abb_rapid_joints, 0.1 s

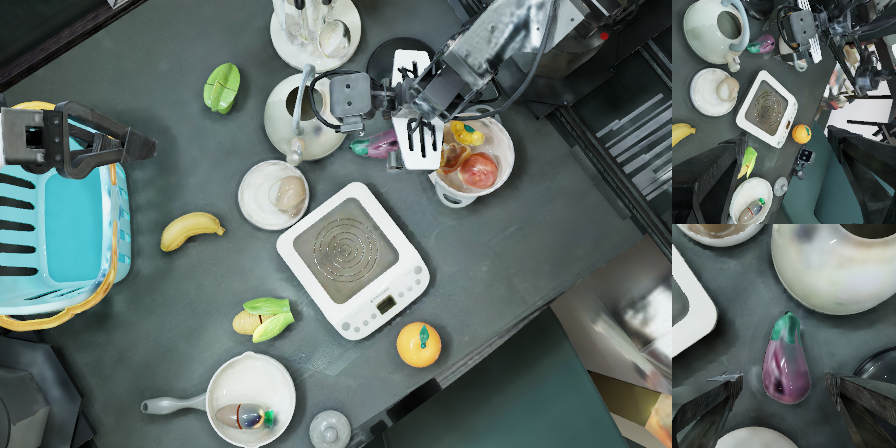R joints 4 -10 50 -14 37 48, 4 -181 46, 12 24 -96, 85 -53 -2, 62. L joints 30 -14 15 -40 60 -7, 79 79 301, -25 -70 -67, -58 -44 69, 62. Camera -125 3 703, 11 -8 -99, -58 -82 0
T_ROB_R: MoveAbsJ [3.9,-10.0,49.6,-14.4,36.7,47.9], vmax, fine, tool0;
T_ROB_R: g_MoveTo 62.0;
T_ROB_L: MoveAbsJ [29.8,-13.9,14.7,-40.4,60.2,-6.8], vmax, fine, tool0;
T_ROB_L: g_MoveTo 62.0;

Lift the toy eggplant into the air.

T_ROB_R: MoveAbsJ [3.6,-8.1,51.1,-15.5,34.2,49.5], vmax, fine, tool0;
